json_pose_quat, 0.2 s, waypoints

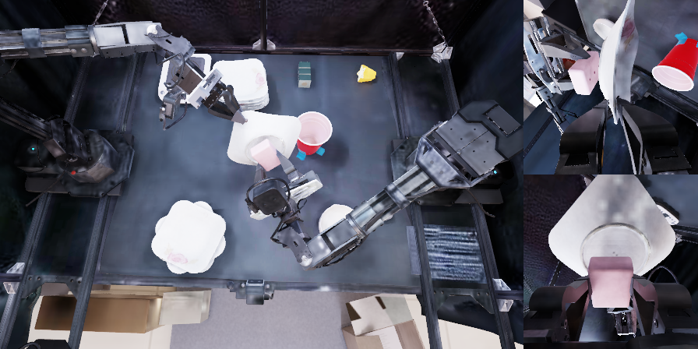R -65 -24 228, 93 35 -12, -37 82 -43, 35. L 13 37 261, -46 -70 -55, 79 -5 -61, 7. Camera -314 -22 805, 35 2 -94, 3 -100 -1
{"right": {"position": [-0.065, -0.024, 0.228], "rotation": [0.662, -0.295, 0.689, -0.028], "gripper": 0.035}, "left": {"position": [0.013, 0.037, 0.261], "rotation": [0.042, 0.547, 0.689, -0.473], "gripper": 0.007}}

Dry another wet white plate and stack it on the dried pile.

{"right": {"position": [-0.067, -0.021, 0.223], "rotation": [0.662, -0.298, 0.686, -0.031], "gripper": 0.000}, "left": {"position": [0.022, 0.040, 0.261], "rotation": [0.039, 0.528, 0.702, -0.477], "gripper": 0.000}}
